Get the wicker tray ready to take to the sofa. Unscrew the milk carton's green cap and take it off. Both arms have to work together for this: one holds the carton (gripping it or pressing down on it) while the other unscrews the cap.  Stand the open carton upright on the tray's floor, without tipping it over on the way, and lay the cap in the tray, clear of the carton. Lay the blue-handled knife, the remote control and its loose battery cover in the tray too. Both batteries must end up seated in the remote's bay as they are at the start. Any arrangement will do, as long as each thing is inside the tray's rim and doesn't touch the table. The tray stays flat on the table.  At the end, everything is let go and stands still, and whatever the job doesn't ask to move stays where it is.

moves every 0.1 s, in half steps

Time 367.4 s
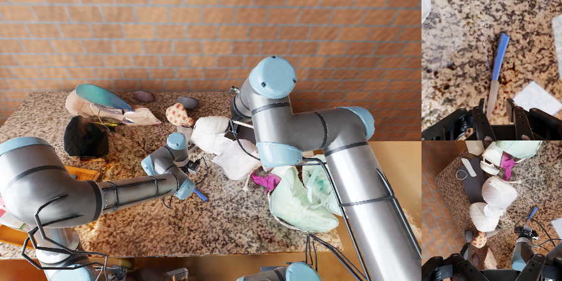C550 R525615372488585552464545418087 L476734383500600501453500412042

L629504413499550502500
L581504442499532502500
L546504465500520500500
L522504482500510500500
L509504492
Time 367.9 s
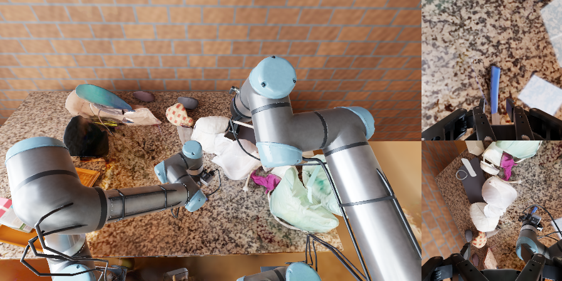C550 R525615372488585552464545418087 L492734372500600500436500423042

L502504497
L500504497
L498504499
L498504499
hold
hold
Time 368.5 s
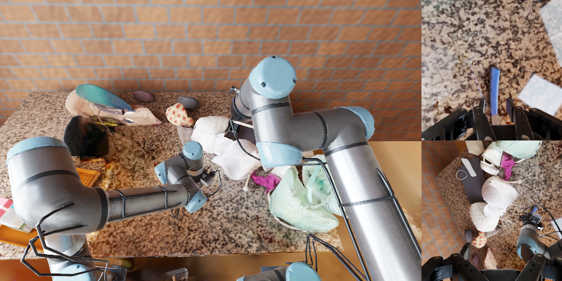C550 R525615372488585552464545418087 L492735372500600500435500424042

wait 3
L500508500
L500516500
L500524500500502500500
L500530500
L500532500
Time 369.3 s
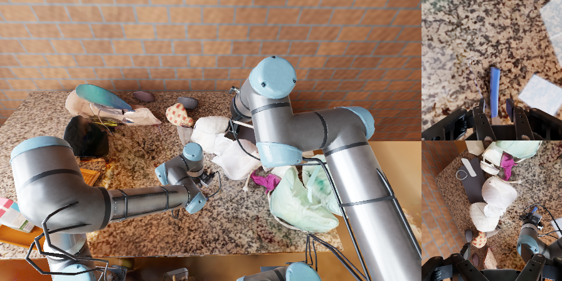C550 R525615372488585552464545418087 L492737372500600500435500424042

L500534500
L500534500
L500536500
L500530500
L500524500
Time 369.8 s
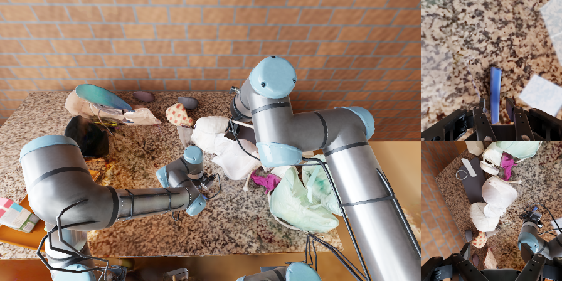C550 R525615372488585552464545418087 L492742372500600500435500424042

L500516500
L500512500
L500508500
L500504500
L500502500500502500460
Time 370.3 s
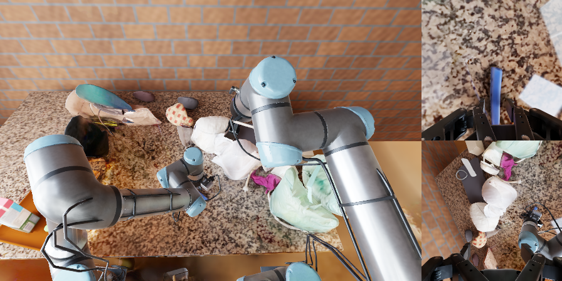C550 R525615372488585552464545418087 L492744372500600500434500424042

L500500500500502500460
L500500500500502500460
hold
L500500500500500500466
L500500500500500500480
